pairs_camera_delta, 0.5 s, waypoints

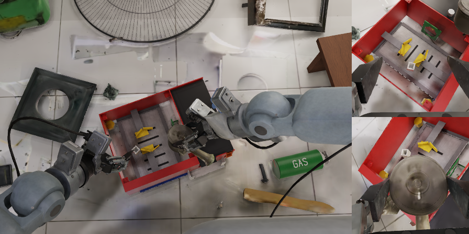R 12 50 1012, -62 19 76, 47 -69 55, 70. L -147 70 979, 40 -28 87, 85 47 -24, 80. Camera 1183, 0 -30 -96

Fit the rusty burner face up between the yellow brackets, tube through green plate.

R: position x=-35 y=-8 z=+1 rotation rx=+7.4 ry=-7.4 rz=-11.8 grip=-41 | L: position x=-65 y=-6 z=+5 rotation rx=-1.3 ry=-4.3 rz=-2.1 grip=+1
